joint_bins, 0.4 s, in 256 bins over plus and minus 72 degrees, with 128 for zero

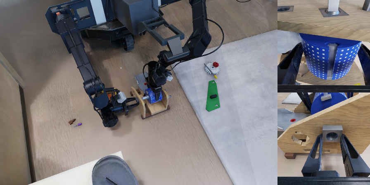R joints 6 115 -65 -46 75 -79, 279 -130 96, 1 99 -17, 100 -1 0, 29. L joints -55 124 -77 -41 51 -96, 277 -20 104, 26 -6 -96, 97 1 26, 84. Camera 806 -337 1129, -47 20 -86, 39 92 0

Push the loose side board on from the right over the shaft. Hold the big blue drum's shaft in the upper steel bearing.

129 129 127 127 127 129 46 128 128 128 128 128 128 255
